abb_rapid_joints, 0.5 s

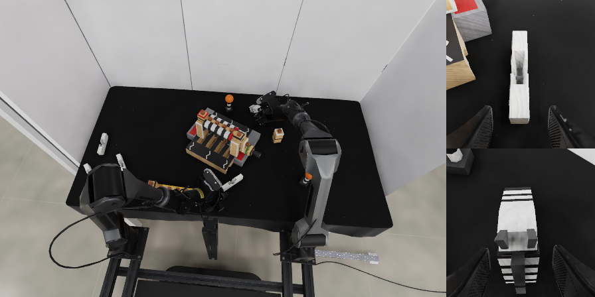R joints 3 124 -89 42 32 -65, 524 -188 41, 49 40 -77, 62 -78 -2, 55. L joints -70 99 -30 -33 -27 21, 178 -25 28, 46 -61 -65, -80 -60 0, 47. Camera -158 -24 922, 50 0 -87, 3 -100 2
T_ROB_R: MoveAbsJ [3.1,124.3,-88.6,42.3,32.1,-65.3], vmax, fine, tool0;
T_ROB_R: g_MoveTo 55.4;
T_ROB_L: MoveAbsJ [-70.2,98.5,-30.2,-32.8,-26.5,21.0], vmax, fine, tool0;
T_ROB_L: g_MoveTo 46.9;

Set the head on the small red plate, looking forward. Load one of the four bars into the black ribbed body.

T_ROB_R: MoveAbsJ [3.7,124.2,-88.4,43.2,30.8,-65.8], vmax, fine, tool0;
T_ROB_R: g_MoveTo 0.0;
T_ROB_L: MoveAbsJ [-70.0,98.6,-29.9,-31.4,-27.4,19.4], vmax, fine, tool0;
T_ROB_L: g_MoveTo 0.0;
